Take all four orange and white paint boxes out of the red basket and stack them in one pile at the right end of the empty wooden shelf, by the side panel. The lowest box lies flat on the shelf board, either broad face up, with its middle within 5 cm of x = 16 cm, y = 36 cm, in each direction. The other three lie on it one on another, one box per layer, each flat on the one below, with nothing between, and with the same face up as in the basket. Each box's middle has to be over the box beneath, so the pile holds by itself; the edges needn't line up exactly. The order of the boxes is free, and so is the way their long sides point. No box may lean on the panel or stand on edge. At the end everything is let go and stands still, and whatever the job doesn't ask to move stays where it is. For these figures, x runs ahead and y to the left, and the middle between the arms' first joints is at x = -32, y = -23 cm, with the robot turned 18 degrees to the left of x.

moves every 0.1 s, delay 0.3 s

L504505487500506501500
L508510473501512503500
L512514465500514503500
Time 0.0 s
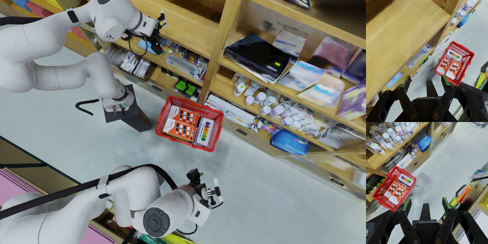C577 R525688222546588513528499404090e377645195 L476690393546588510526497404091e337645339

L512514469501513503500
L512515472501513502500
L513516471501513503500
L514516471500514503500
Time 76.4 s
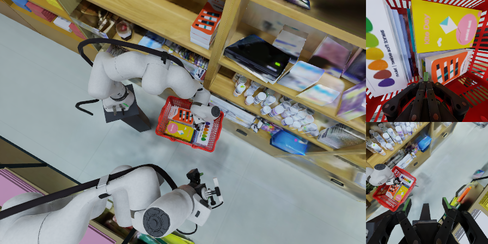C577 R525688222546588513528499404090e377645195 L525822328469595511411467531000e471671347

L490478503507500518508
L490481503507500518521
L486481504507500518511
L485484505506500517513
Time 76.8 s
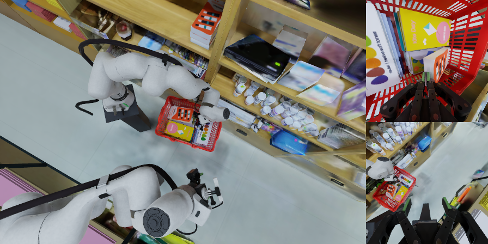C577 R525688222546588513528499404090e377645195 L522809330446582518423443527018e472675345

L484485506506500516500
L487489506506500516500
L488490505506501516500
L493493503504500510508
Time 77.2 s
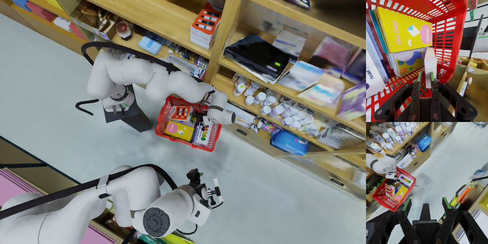C577 R525688222546588513528499404090e377645195 L516802332429566524437425522031e474685342

L497495502502500504508
L496493503500500499517
L494490503500500498510
L493493502498500492510
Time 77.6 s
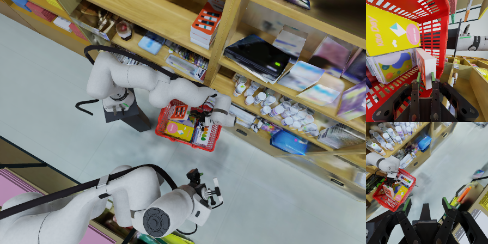C577 R525688222546588513528499404090e377645195 L511799333418551528452414517037e475696340

L493498502497500487500
L492502502497500487500
L492503503498500491500
L496507502498500493500
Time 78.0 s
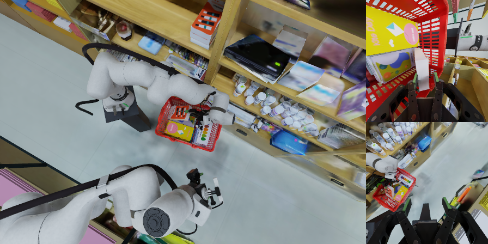C577 R525688222546588513528499404090e377645195 L509797334422556527447417519051e474686342

L497506501498500493500
L497501502497500490500
L498500501497500487500
L498500501498500491460
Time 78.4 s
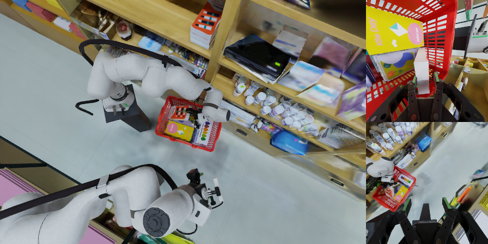C577 R525688222546588513528499404090e377645195 L507799335430567524437426522052e471672344

L499499501500501497460
L502500500501501500460
L503499499500500500460
L503498500500500500466
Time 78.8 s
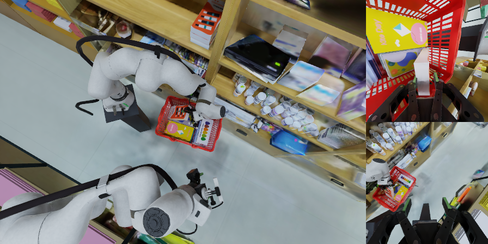C577 R525688222546588513528499404090e377645195 L505799335439576521428435525045e467662347

L502498500500500500467
L502498500501500500467
L502498499
L502498499
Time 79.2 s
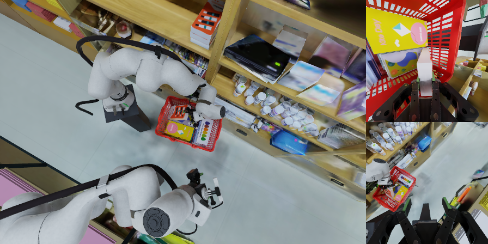C577 R525688222546588513528499404090e377645195 L505800336438576521429435526033e467663347

L502498500
L502498500
L502498500
L502498500
L502498500
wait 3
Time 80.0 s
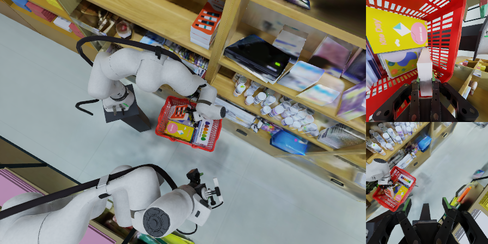C577 R525688222546588513528499404090e377645195 L506799335438576522429435525033e467663347

hold
L503487499
L507474497
L510455495502500506490
L510448494503500511490
L510446494504500514490
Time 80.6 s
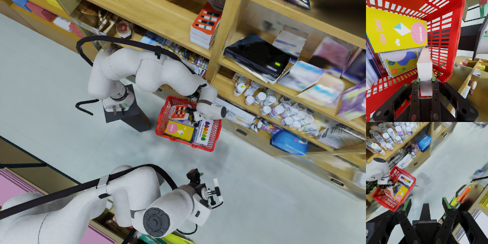C577 R525688222546588513528499404090e377645195 L507797335438576522429435525033e467662346

L511446495504499513490
L505444497504501514490
L503443497504502513490
L500449499506509509490
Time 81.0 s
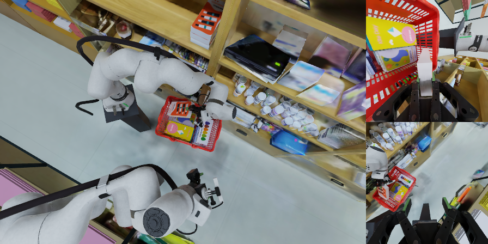C577 R525688222546588513528499404090e377645195 L510775334428565526439424521033e467662344

L499454500507516506490
L496458501507519504490
L494458501507518504490
L493459506506517503490
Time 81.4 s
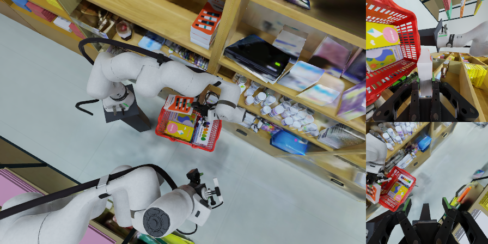C577 R525688222546588513528499404090e377645195 L511750333423549541455413519033e466664339

L491459506506517504490
L489458504507518504490
L490458505507519504490
L489459505507519504490
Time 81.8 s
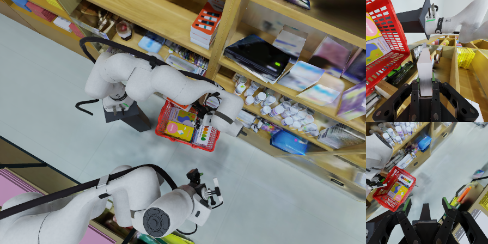C577 R525688222546588513528499404090e377645195 L509734334432542561463409521033e461658333

L488459507507518504490
L487459506507518504490
L488459506506518504490
L487458506506518504490
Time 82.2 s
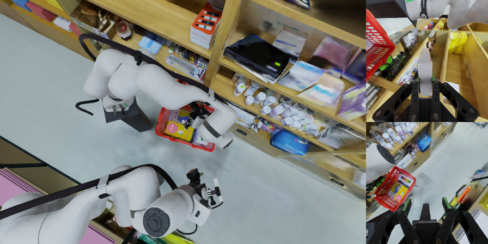C577 R525688222546588513528499404090e377645195 L505716335449531580473406519033e451646331

L488458507507518504490
L488459506507519504490
L489459505507519504490
L489458505507519504490
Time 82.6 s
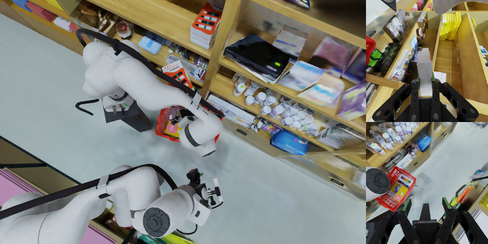C577 R525688222546588513528499404090e377645195 L499698336470521593483403516033e437634332

L490458506507518504490
L492459505507519504490
L494459504507519504490
L497458503508519504490
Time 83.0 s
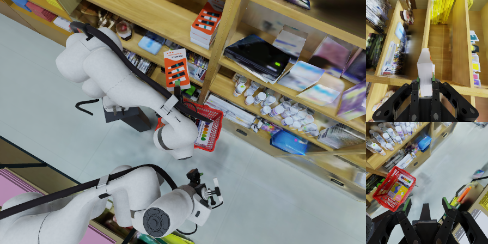C577 R525688222546588513528499404090e377645195 L494680338495510599491401509033e420624337

L499459503508518505490
L501477502505511503490
L501494501501504501490
L504505499
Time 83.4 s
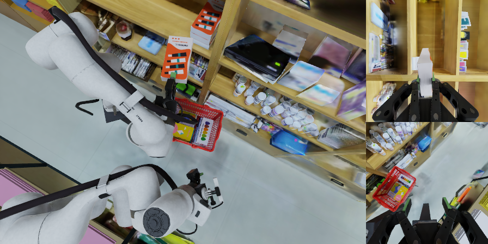C577 R525688222546588513528499404090e377645195 L492662339521500598498400500033e402619345

L504504499
hold
hold
hold
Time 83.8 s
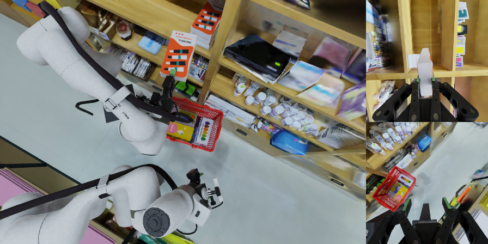C577 R525688222546588513528499404090e377645195 L492658339527498596499400498033e395618348

hold
hold
hold
hold
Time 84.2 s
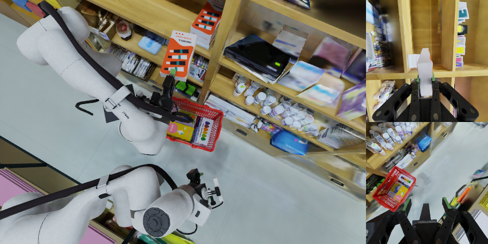C577 R525688222546588513528499404090e377645195 L492658339527498596499400498033e395618349

L506499514500503500490
L512499527500506500490
L513499534500506500490
L512499532500506500490
L514500529501507500490
L515501530500507500490
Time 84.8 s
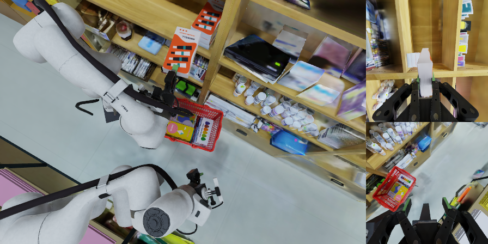C577 R525688222546588513528499404090e377645195 L495658348532499595499400499033e389618353

L514501531500507500490
L515500529500507500490
L515501529500506500490
L515502530500506500490
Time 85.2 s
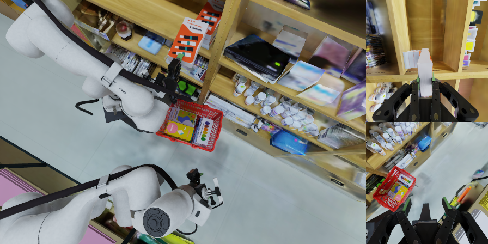C577 R525688222546588513528499404090e377645195 L500658358540498592499400498033e381619359

L517502529500506500490
L515502528500505500490
L515501529
L516502529
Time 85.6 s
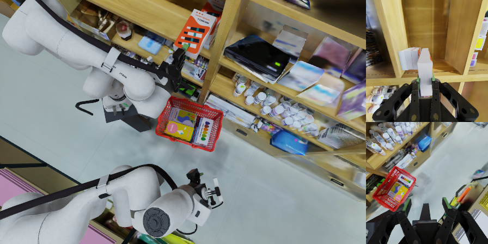C577 R525688222546588513528499404090e377645195 L507659372549498587499400498033e374620363

L517504528
L518505528
L518504527
L514503522
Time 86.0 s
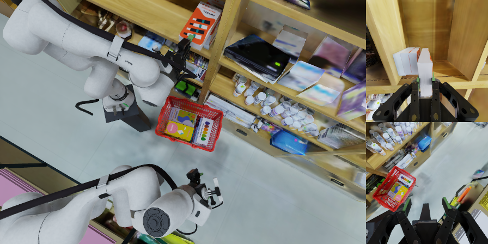C577 R525688222546588513528499404090e377645195 L512660383550498587500400498033e373621365

L514504521
L515503522
L512507518
L506508506
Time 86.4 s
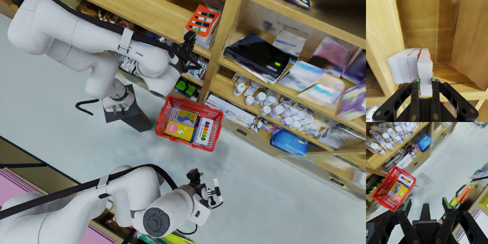C577 R525688222546588513528499404090e377645195 L518662393550498586500400498033e377620364

L501504495
L499503498
L500503501499500499519
L500502501499500499519
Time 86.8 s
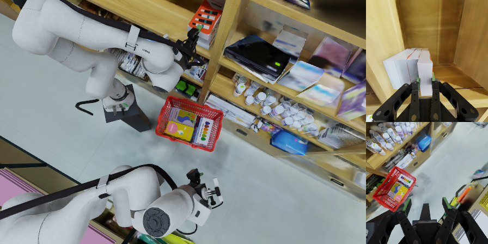C577 R525688222546588513528499404090e377645195 L521665398550498586500400498033e380619363

L500502501499500500519
L500502501499500500513
L500503501
L501503500
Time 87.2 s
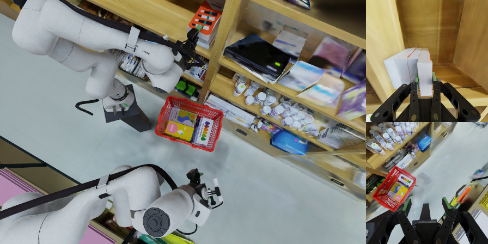C577 R525688222546588513528499404090e377645195 L521665398551498586499400498044e380619363

L501503500
L501503501
L501503501
L501503500
L501503500
L501503500
L494503489
L488503477
L485498475496499502500
L488494483493498504500
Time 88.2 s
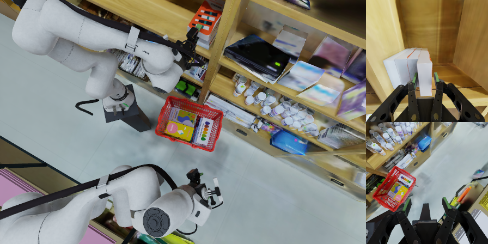C577 R525688222546588513528499404090e377645195 L521665397551498586499400498052e379619363

L499485497491498505500
L506481503492499504500
L509488510493499504500
L509496514494500503500
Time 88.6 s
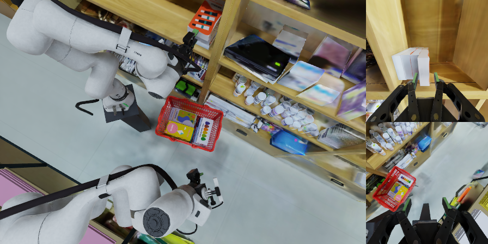C577 R525688222546588513528499404090e377645195 L517662390550504587502400504052e375620364

L509502515496500502500
L510502516497500502500
L511503517
L511502517497500501500
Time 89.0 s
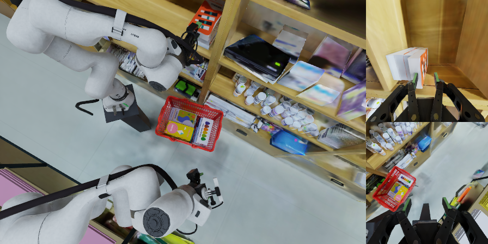C577 R525688222546588513528499404090e377645195 L520657394549514586507401512052e375620365

L508502512
L505501507
L498502496
L495502489
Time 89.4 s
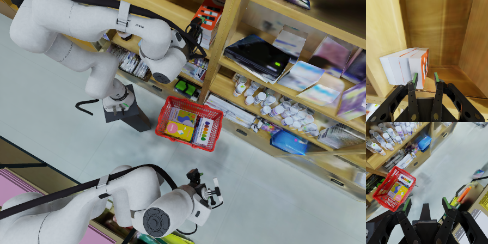C577 R525688222546588513528499404090e377645195 L523657400548517586508401515052e377620365

L489502480
L485502475
L483502474
L484502475
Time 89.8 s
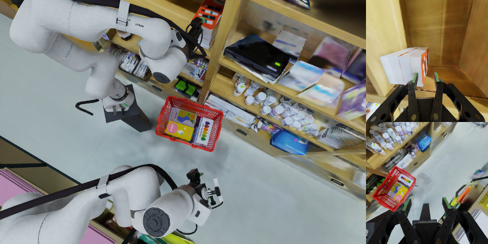C577 R525688222546588513528499404090e377645195 L523657398549517586509401515052e376620365

L486503478
L488503481
L490503485
L494502492
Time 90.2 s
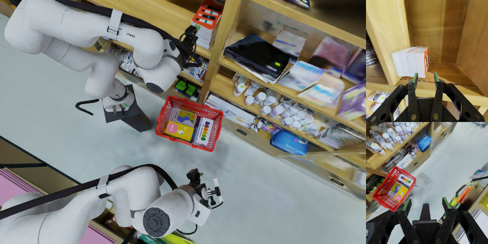C577 R525688222546588513528499404090e377645195 L516657386549517586508401515052e372621365

L495502493
L495502493
L494502491
L494502493
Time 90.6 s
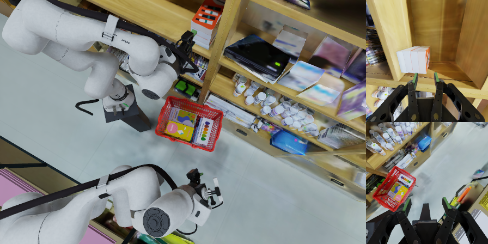C577 R525688222546588513528499404090e377645195 L514657382549517586508401515052e371622365

L495503494
L495502493
L495502493
L497502495
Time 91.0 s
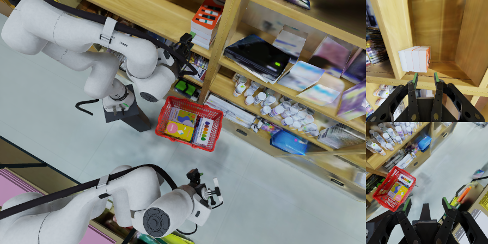C577 R525688222546588513528499404090e377645195 L512657379549517586508401515052e370622365

L498503498
L499502500
L499502500
L499502500
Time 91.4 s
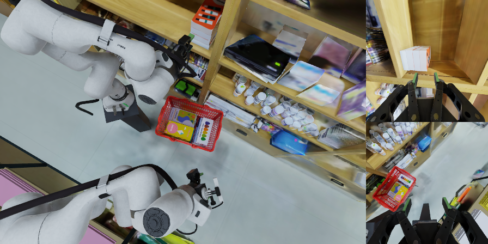C577 R525688222546588513528499404090e377645195 L511657377549517586508401515052e370622365

L499502500
L499502500
hold
hold
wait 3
